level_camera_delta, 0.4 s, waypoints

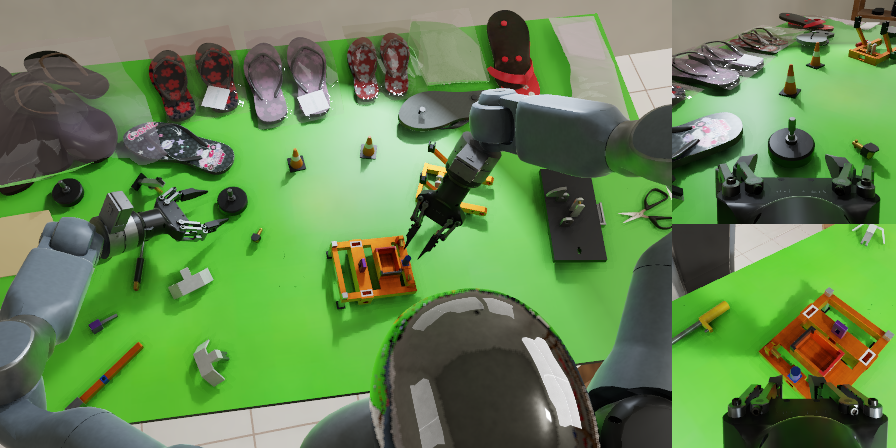R 145 1149 511, -41 80 -44, -82 -11 57, 28. L -238 1178 619, 69 50 51, 60 0 -80, 76. Camera 1206, 0 90 44, 100 0 0

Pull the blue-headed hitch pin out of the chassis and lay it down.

R491512492500500500472 L500500500500500500499
